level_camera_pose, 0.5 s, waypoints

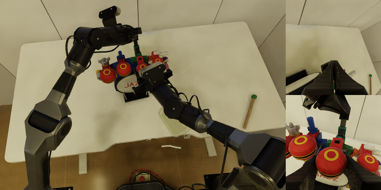R -3 636 399, -45 35 82, 87 -2 49, 45. L -33 590 521, 54 61 58, 82 -55 -18, 0. Camera 868, 0 90 43, 100 1 0
R499659350455535582587498549045 L492648380554561558582445482000

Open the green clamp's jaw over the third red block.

R499659350455534582587497549000 L491656381552566554583447484000
